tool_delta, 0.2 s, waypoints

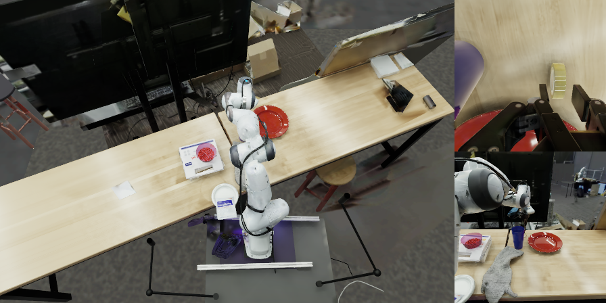R 111 1619 1108, 1 100 -1, -19 1 98, 32. Camera 1686, 1 89 46, 100 -1 0

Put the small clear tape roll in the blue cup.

R500505521500500499499
